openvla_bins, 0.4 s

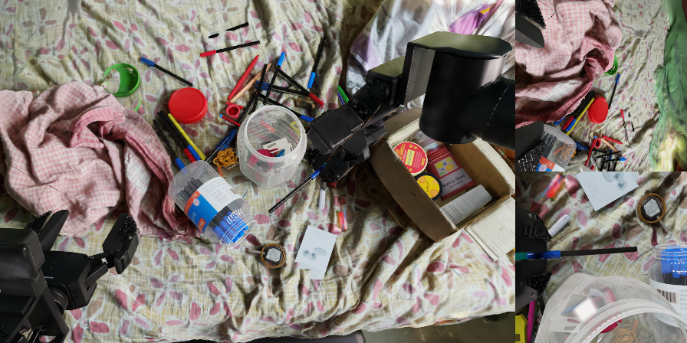R 124 -5 736, -29 51 81, -60 -76 26, 7. L -252 59 594, 3 -59 80, 100 5 0, 82. Camera 753, 0 -32 -95

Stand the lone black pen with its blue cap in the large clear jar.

141 113 74 145 149 121 0 128 128 128 128 128 128 255
